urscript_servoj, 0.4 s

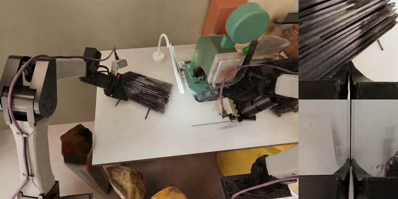R joints -14 87 42 -44 -24 -106, 239 -330 18, 12 38 -92, 99 2 14, 3. L joints -14 128 86 -30 52 26, 391 87 26, -1 -81 -59, -75 -38 54, 0. Camera -73 37 658, 57 -6 -82, -11 -99 0
servoj([-0.2357, 1.5098, 0.7300, -0.7602, -0.4113, -1.8529]) # right
rq_move(247) # right
servoj([-0.2379, 2.2337, 1.5026, -0.5320, 0.9082, 0.4576]) # left
rq_move(255) # left

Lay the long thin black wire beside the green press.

servoj([-0.2334, 1.4894, 0.6950, -0.7162, -0.4497, -1.8597]) # right
rq_move(195) # right
